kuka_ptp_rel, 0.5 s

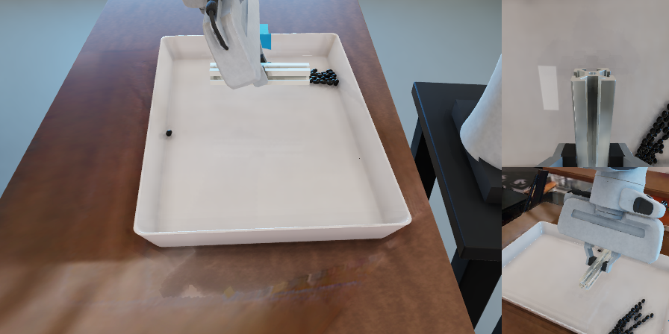R joints 6 10 -13 -154 -3 141 37, 317 -53 68, -40 -3 -92, 6 -100 0, 20. Camera 291 523 398, 5 -76 -65, -100 -7 1

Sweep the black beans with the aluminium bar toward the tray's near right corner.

PTP_REL {A1 4.23, A2 7.93, A3 4.59, A4 7.38, A5 -1.99, A6 0.47, A7 0.06}
GRIP(0.0)
